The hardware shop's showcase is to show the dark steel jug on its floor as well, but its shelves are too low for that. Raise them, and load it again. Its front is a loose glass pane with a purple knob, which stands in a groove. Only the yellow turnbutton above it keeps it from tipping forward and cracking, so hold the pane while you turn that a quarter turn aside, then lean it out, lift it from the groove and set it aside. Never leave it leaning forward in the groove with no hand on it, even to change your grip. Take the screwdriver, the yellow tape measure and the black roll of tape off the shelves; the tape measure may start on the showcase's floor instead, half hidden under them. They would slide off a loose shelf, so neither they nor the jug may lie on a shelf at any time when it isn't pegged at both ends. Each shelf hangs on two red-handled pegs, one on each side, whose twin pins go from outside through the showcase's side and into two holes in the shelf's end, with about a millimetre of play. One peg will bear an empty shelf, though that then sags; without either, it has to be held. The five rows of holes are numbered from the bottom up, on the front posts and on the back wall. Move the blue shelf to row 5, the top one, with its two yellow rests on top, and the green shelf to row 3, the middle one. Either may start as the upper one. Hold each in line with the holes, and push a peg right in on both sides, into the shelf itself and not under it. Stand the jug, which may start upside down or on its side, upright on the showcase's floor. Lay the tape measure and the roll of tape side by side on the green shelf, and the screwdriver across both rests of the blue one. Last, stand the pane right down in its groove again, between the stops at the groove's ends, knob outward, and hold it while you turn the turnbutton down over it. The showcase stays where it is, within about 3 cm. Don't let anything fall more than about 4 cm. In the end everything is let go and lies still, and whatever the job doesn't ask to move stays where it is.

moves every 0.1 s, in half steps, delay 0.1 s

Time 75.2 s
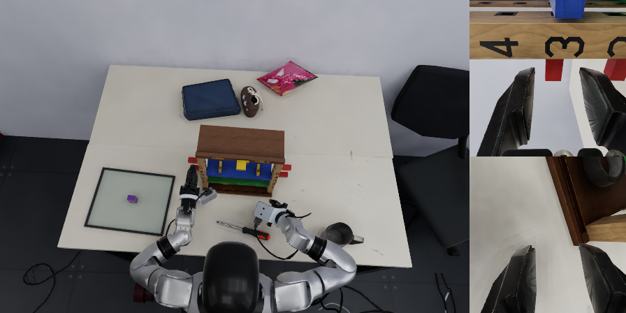C565 R539766327477571567535442574036e579727272 L471739351506499600499600501035e438743274

R541468554543514472500
R539464550545512472500
R534458546545512472500
R532452544545510474500
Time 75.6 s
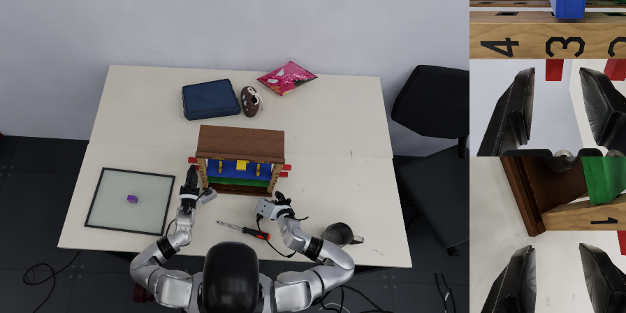C565 R544763333490559580530425559036e578728273 L471739351506499600499600501035e438743274

R528446541545510474500
R526444537547510474500
R520440531547508476500
R517436525547506476500
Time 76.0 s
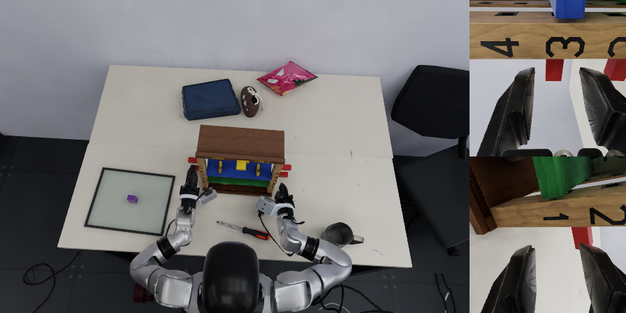C565 R547756338501540592520410539036e577729274 L471739351506499600499600501035e438743274

R511434521545504476500
R507438516541504480500
R505446514535504484500
R505460510525502489500
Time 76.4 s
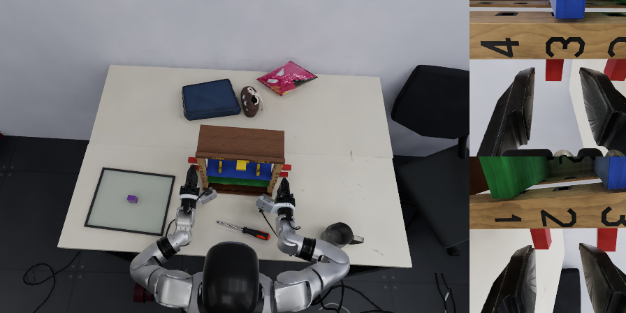C565 R548749341506519598510402519036e576729275 L471739351506499600499600501035e438743274

R503464510522502491500
R502464508522502491500
R504462508524502491500
R502462508522502491500
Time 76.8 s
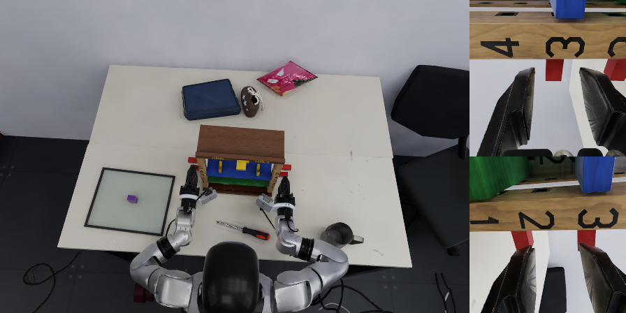C565 R549745341507510599505401510036e575730275 L471739351506499600499600501035e438743274

R502462508522502491500
R502464508522502491500
R502470506518500493500
R502476506512500495500
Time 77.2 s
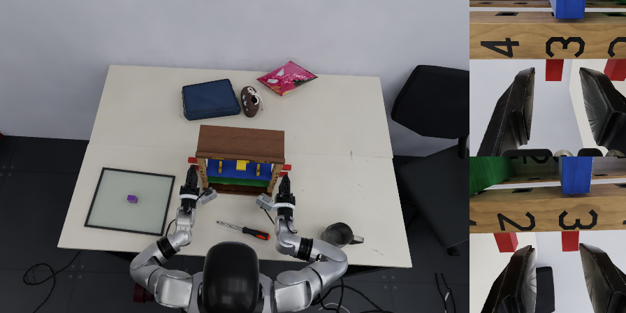C565 R549742342508502600501400502036e575730276 L471739351506499600499600501035e438743274

R500480504510500497500
R502480504508500496500
R502480504508500498500
R502480504508500498500
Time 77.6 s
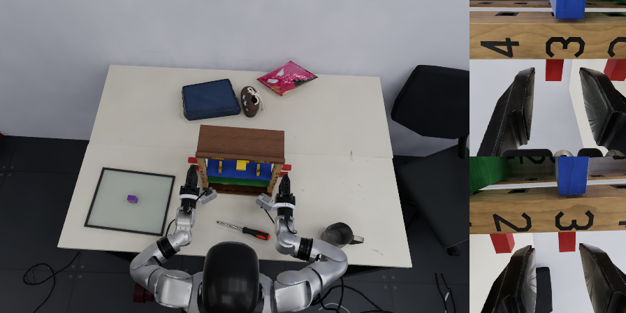C565 R549741342508500600500400500036e575730276 L471739351506499600499600501035e438743274

R500486504506500500500
R500488502
R500492502
R500494500
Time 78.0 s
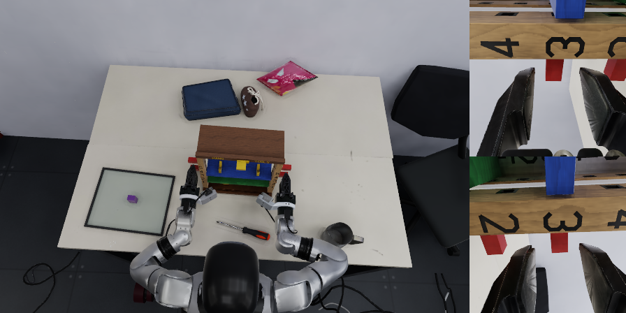C565 R549740342508498600500400498036e575730276 L471739351506499600499600501035e438743274

R500496500
hold
hold
hold
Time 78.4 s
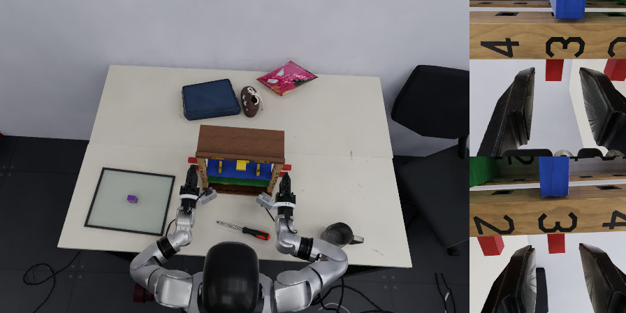C565 R549739343508498600500400498036e575730276 L471739351506499600499600501035e438743274

R501500516 L499500516
R502500530 L498500530500500502500
R504504530 L496502530
R503510526 L495502526
R501510522 L497500524
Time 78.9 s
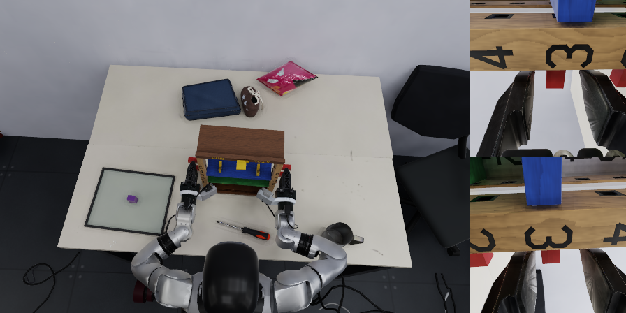C565 R549738346508496600499400496036e574729278 L471739355506499600497600501035e439742276

R501508522 L499498524
R501510520 L497500522
R501508520 L497500520
R501508520 L497498520
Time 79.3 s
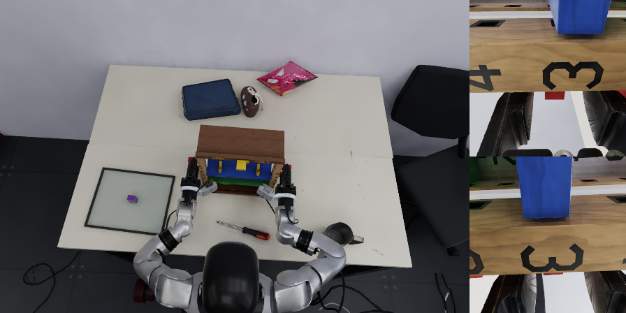C565 R550738350508496600499400496036e573729279 L471739358506499600497600501035e440742278

R501508516 L497496516
R501508510 L497496510
R500508504 L496498506
R500506502 L498496504
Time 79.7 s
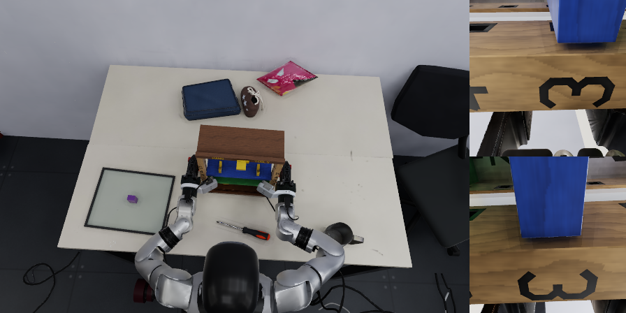C565 R550739352508496600499400496036e573729280 L471739360506499600497600501035e441742280

R500506502 L498496504
R500506500 L498496502
R500504498 L498498498
R500502498500500500464 L500498498500500500466
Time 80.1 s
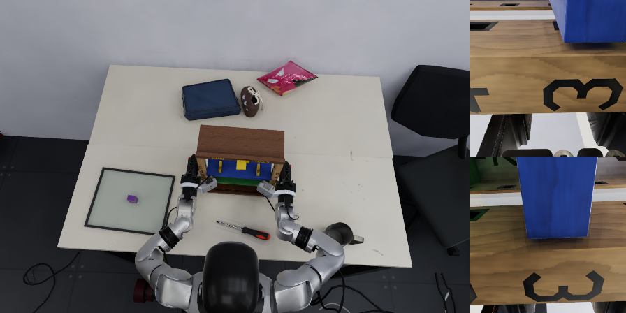C565 R550739352508497600499400497036e573729280 L471739361506499600498600501035e441742280

R498502498500500500464 L500498498500500500466
R498502498500500500478 L498500498500500502480
R498500500502500500485 L500500498500500500485
R498500500500500500485 L500500498500500502486
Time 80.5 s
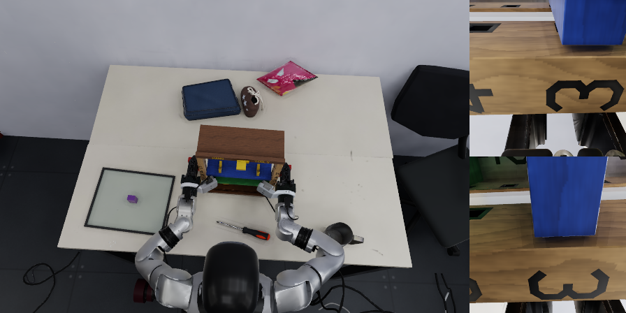C565 R550739352508498600499400498016e573729280 L471739360506499600498600501016e441742280

R498500500500500500485 L500500500500498500486
hold
hold
hold
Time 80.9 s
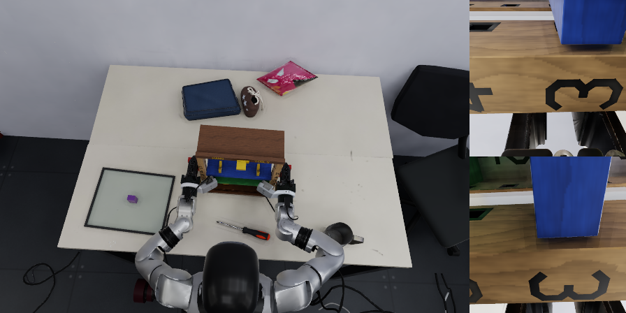C565 R550740352509497600500400497016e572729280 L471739360506499600498600501016e441742280

hold
L496500500500500500507
L490498503
L484498503
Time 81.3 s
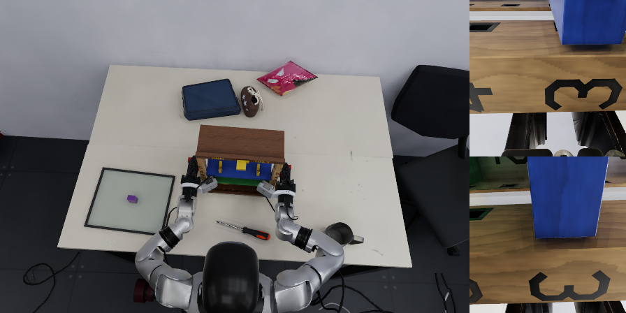C565 R550740352509497600499400497016e572729281 L471739360506499600498600501016e441742280

L478500503
L478500503
L478500503
L478498503
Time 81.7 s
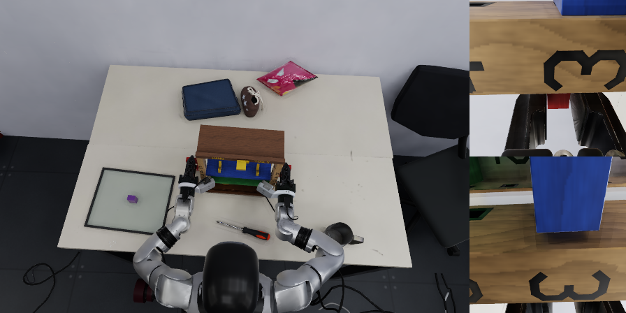C565 R550740352509497600499400498016e572729281 L469739361507499600497600501016e440741279

L478498503
L478500503
L478500503
L478498503
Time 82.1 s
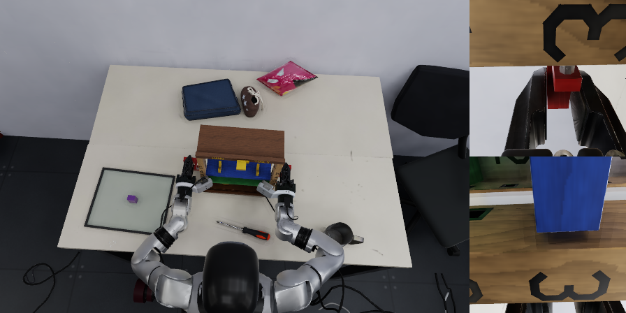C565 R550740352509497600499400498016e572729281 L467739361507499600497600501016e439741278

L478498503
L476498503
L478498503
L478498503
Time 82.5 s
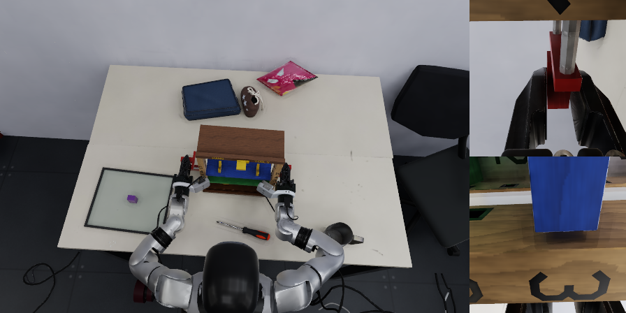C565 R550740352509498600499400498016e572729281 L465739361507500600497600501016e438740277

L476500501
L478500501
L478498501
L476498503
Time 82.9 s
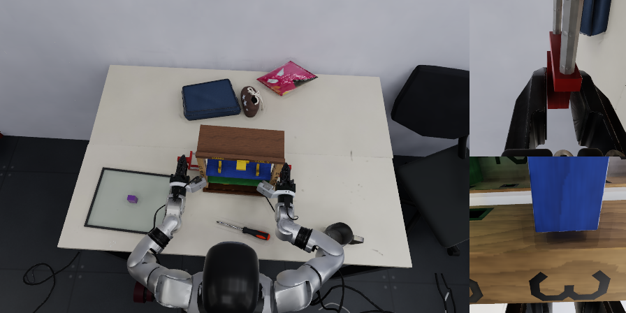C565 R550740352509498600499400498016e572729281 L462739361506499600497600501016e436740276

L480498503
L484500503
L488500501
L488500501
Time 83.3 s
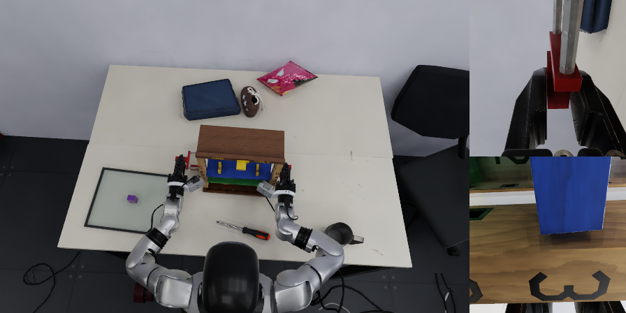C565 R550740352509497600499400498016e572729281 L461739361506499600498600501016e436739276

L490500501
L490500501
L492500500
L496500500
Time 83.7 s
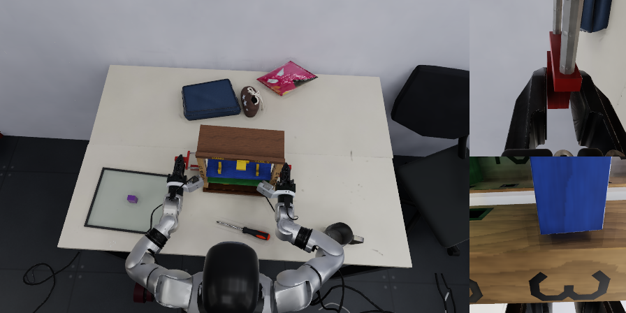C565 R550740352509497600499400498016e572729281 L460739361506499600498600501016e436739276

hold
hold
L488498503500500500490
L478500503
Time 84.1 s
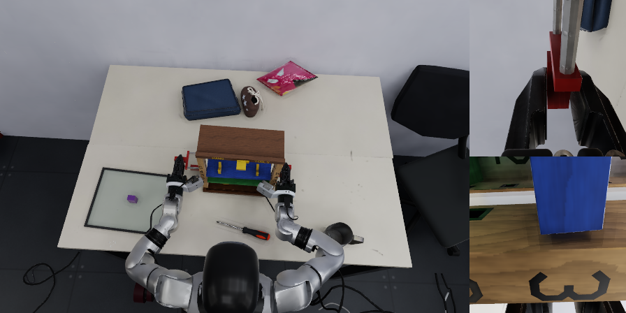C565 R550740352509497600499400498016e572729281 L460739361506499600498600501016e435739276

L472498503500502502490
L472502503
L484502503
L494504500
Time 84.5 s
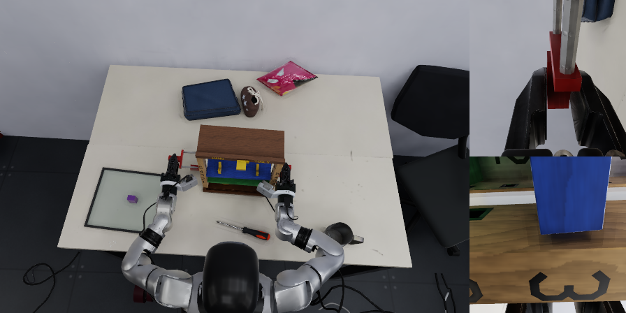C565 R550740352509497600499400498016e572729281 L454738362505499600497600501016e433737275

L502478500
L504454498
L508420498
L510398497
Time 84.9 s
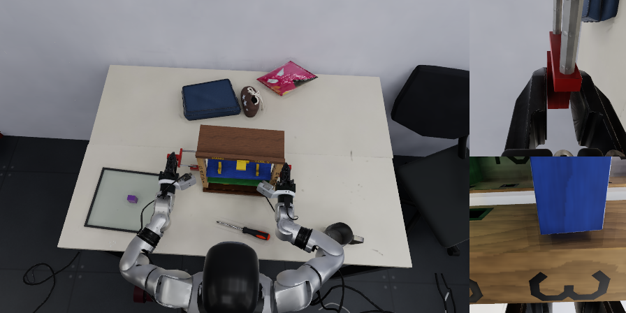C565 R550740352509497600499400498016e572729281 L454734362506499600497600501016e432735275

L508428498
L504468498
hold
hold
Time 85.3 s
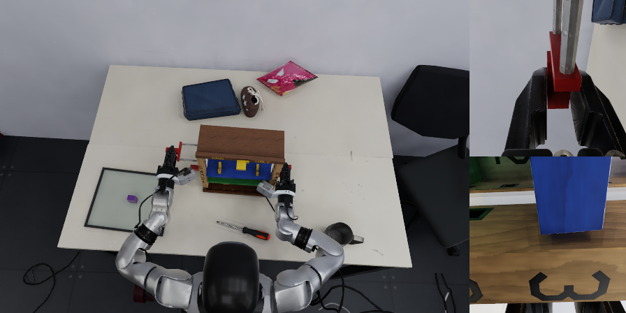C565 R550740352509497600499400498016e572729281 L456723362507499600497600501016e431732277

hold
hold
L504500500500502498490
L508498500
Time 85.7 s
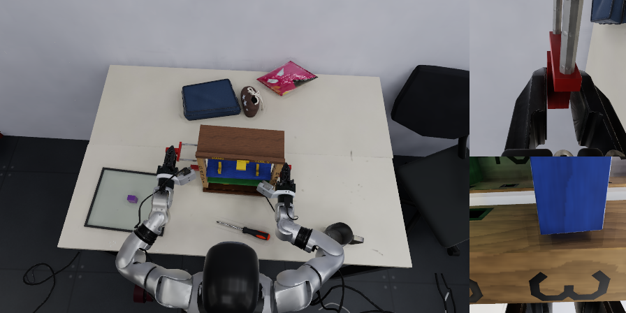C565 R550740352509497600499400498016e572729281 L455723362507499600497600501016e431732277

L514498499
L516500499
L518504497
L518506497
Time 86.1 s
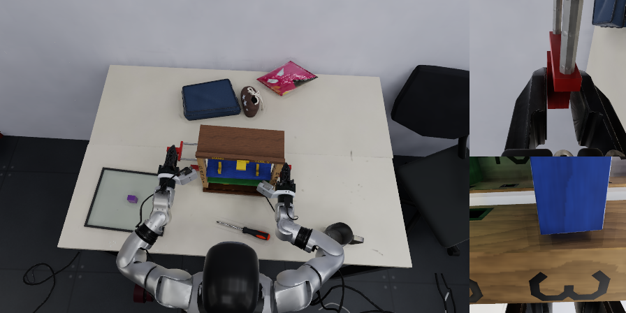C565 R550740352509497600499400498016e572729281 L457722362507499600499600501016e431732278

L520504499
L524504499
L524504499
L524504497
